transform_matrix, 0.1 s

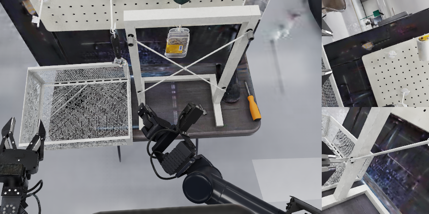R 475 41 147, 83 43 -36, -1 -62 -78, 13. L 390 327 280, 100 2 -1, 1 -94 -34, 54. Camera 137 0 925, 41 -1 -91, -3 -100 0
right matrix: 0.561 -0.009 0.828 0.475 -0.650 -0.623 0.434 0.041 0.512 -0.782 -0.356 0.147; gripper: 0.013
left matrix: 0.012 0.013 1.000 0.390 -0.343 -0.939 0.017 0.327 0.939 -0.344 -0.007 0.280; gripper: 0.054

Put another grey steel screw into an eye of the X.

right matrix: 0.561 -0.006 0.828 0.481 -0.650 -0.622 0.436 0.042 0.513 -0.783 -0.353 0.149; gripper: 0.000
left matrix: 0.012 0.014 1.000 0.390 -0.343 -0.939 0.017 0.327 0.939 -0.343 -0.007 0.280; gripper: 0.055
